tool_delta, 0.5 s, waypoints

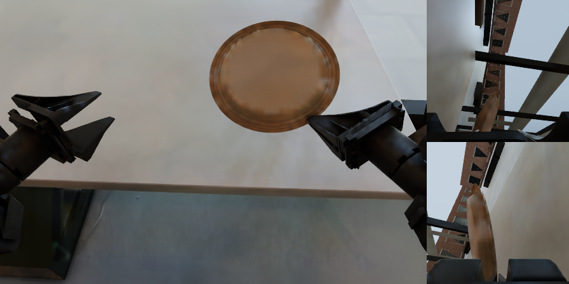R 171 372 340, -40 15 90, 37 93 1, 3. L -171 344 336, 49 -1 87, -15 -99 7, 51. Camera 533, 1 78 62, 100 -1 0

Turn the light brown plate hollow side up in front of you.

R505495499501501497497 L500500500500500500499
